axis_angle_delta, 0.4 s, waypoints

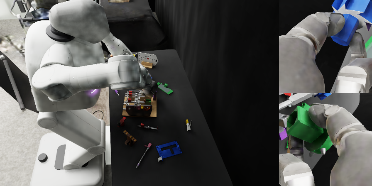R 409 57 180, -17 76 -63, -59 44 68, 18, tips -43 -81 195, -42 -108 196, -24 -78 97, -5 -82 91, 16 -87 80. L 445 228 96, 30 -94 19, 42 -4 -90, 14, tips -41 84 193, -43 107 194, -25 77 99, -5 79 94, 14 83 85. Camera 259 -829 1058, 8 68 -73, 99 -12 0

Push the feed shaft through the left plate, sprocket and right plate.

right position: -0.2 -2.7 -1.1; rotation: -0.35 -0.04 0.94 24.9; gripper: 0.0; thumb: 0.0 0.0 0.0; index: 0.0 0.0 0.0
left position: 0.0 0.0 0.0; rotation: 0.71 0.39 0.58 0.1; gripper: 0.0; thumb: 0.0 0.0 0.0; index: 0.0 0.0 0.0
